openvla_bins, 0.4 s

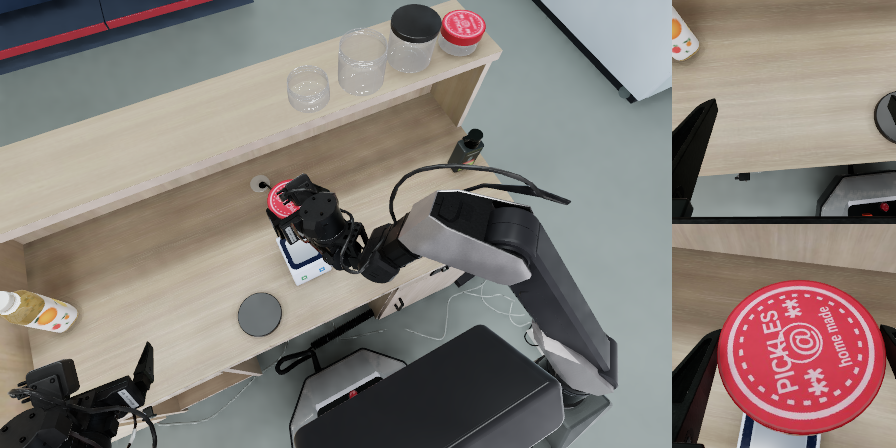R -88 -48 712, -54 -50 67, 80 -54 24, 92. L -345 213 548, -29 -45 84, 93 -34 14, 106. Camera 846, 0 -41 -91

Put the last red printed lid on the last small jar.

155 64 106 129 130 134 125 128 128 128 128 128 128 255
